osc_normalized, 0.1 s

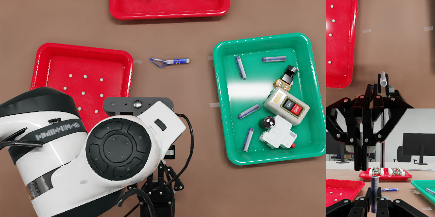R 308 15 110, 100 -1 1, -1 -100 0, 13. L 310 35 165, 0 0 -100, -2 -100 0, 8. Camera 307 -18 865, 14 2 -99, -2 -100 -2

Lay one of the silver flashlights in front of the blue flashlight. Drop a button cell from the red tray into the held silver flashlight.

[0.000, 0.000, 0.000, 0.000, 0.000, 0.000, 1.00, -0.002, -0.006, -0.002, 0.000, 0.000, 0.000, 0.99]
